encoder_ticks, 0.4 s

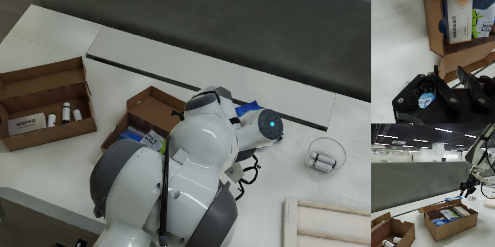R joints -27 20 17 -129 42 150 -29, 558 -47 145, 20 38 -90, 28 86 43, 40. Camera -11 -160 1253, 47 17 -86, 34 -94 0
1741,2274,2238,575,2521,3750,1715,40

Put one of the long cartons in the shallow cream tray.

1820,2207,2244,483,2450,3820,1793,40
